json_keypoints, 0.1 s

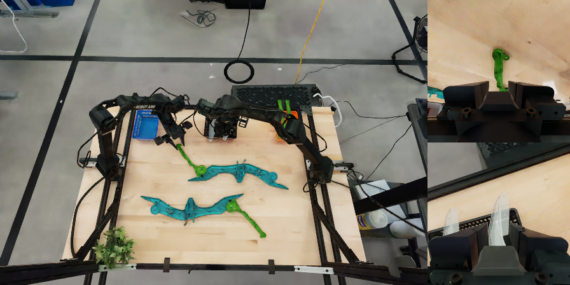R 258 -62 109, 47 -19 -86, -34 -94 2, 26. L 132 170 48, -55 -35 -76, 57 -82 -3, 29. Camera -299 12 1035, 42 0 -91, 1 -100 1
{"right": {"points": [202.2, -39.3, 212.2, 266.2, -40.4, 108.2, 250.6, -83.5, 109.1]}, "left": {"points": [198.4, 211.5, 138.7, 146.3, 149.5, 46.7, 118.4, 190.2, 48.4]}}

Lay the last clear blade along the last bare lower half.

{"right": {"points": [199.6, -40.4, 215.9, 259.3, -53.5, 112.2, 252.4, -72.3, 112.6]}, "left": {"points": [198.4, 211.3, 138.5, 146.5, 149.1, 46.6, 118.1, 190.3, 48.3]}}
